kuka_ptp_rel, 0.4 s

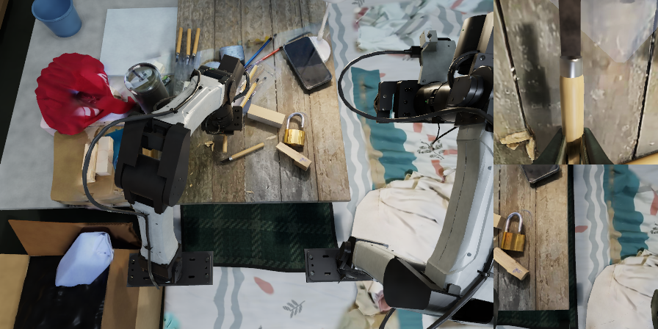R joints -14 77 99 -83 -5 -11, 274 -270 314, 49 -2 -87, -3 -100 1, 98. L joints -21 117 84 -56 0 -19, 356 82 34, 2 -2 -100, -4 -100 2, 11. Camera -14 23 824, 33 0 -95, -2 -100 -1

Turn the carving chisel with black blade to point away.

L: PTP_REL {A1 -0.07, A2 1.40, A3 -0.02, A4 0.49, A5 -0.13, A6 -0.33}
L: GRIP(7.0)
